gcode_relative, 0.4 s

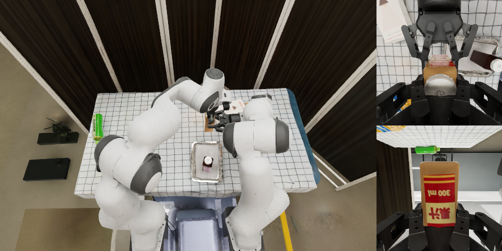R 466 -96 242, -2 100 0, -100 -2 0, 43. L 466 -92 286, 0 0 -100, -100 -2 0, 43. Camera -118 13 1253, 49 1 -87, -3 -100 -2

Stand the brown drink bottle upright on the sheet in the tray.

T1 G91 G1 X-0.9 Y0.7 Z0.8 A-0.1 B0.1 C0.2 S82.7
T2 G91 G1 X-0.5 Y-0.8 Z-1.4 A-0.1 B-0.1 C-0.2 S3.0
